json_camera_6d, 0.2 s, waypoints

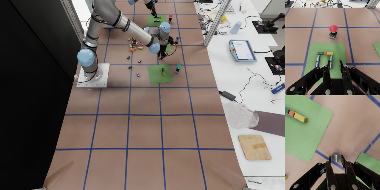R 166 -349 1331, 0 47 88, 58 72 -38, 36. L 140 -829 1519, 53 41 74, -2 88 -47, 34. Camera 1033, 0 -47 -88
{"right": {"position": [0.166, -0.349, 1.331], "rotation": [0.813, -0.515, 0.272, 0.582, 0.719, -0.380], "gripper": 0.036}, "left": {"position": [0.140, -0.829, 1.519], "rotation": [0.850, -0.230, -0.474, -0.024, 0.882, -0.471], "gripper": 0.034}}

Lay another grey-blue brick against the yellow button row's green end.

{"right": {"position": [0.165, -0.348, 1.333], "rotation": [0.809, -0.519, 0.275, 0.587, 0.716, -0.378], "gripper": 0.014}, "left": {"position": [0.145, -0.830, 1.471], "rotation": [0.965, -0.101, -0.240, -0.024, 0.883, -0.469], "gripper": 0.034}}
